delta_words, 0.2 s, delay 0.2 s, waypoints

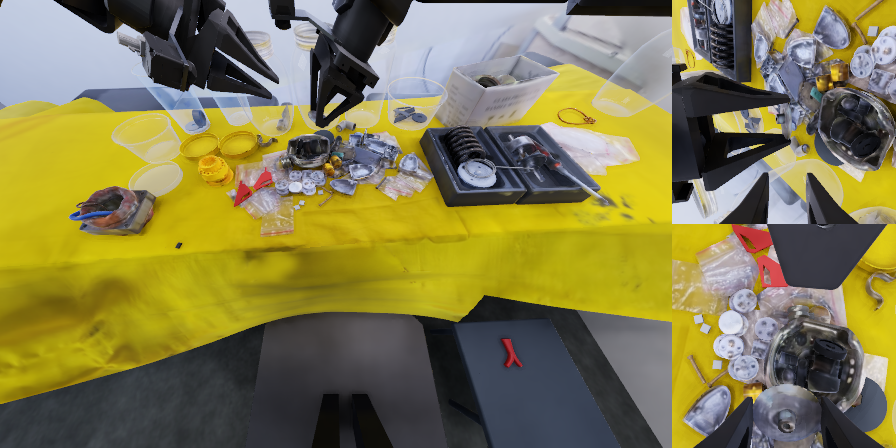R -28 175 311, -50 86 -12, -27 -3 96, 37. L -96 127 298, 75 65 15, -64 76 -13, 20. Base. Camera 289, 0 87 50, 100 1 0

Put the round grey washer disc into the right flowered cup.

R left 11 up 8 near 6 tipnear 2 cw 3 tipleft 4 close 6 L right 3 near 2 cw 1 open 1 B500500500
